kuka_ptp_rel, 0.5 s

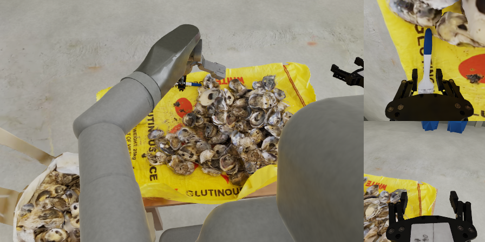R joints -5 14 31 -124 3 48 44, 464 -347 234, 94 21 -28, 23 -97 2, 70. L joints -73 12 86 -50 11 30 -61, 615 95 42, 35 0 -94, -92 16 -35, 30. Camera 7 158 782, 51 -5 -86, -10 -99 0

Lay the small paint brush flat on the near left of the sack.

L: PTP_REL {A1 0.66, A2 -1.11, A3 0.01, A4 2.42, A5 0.00, A6 -1.26, A7 0.95}
L: GRIP(30.5)
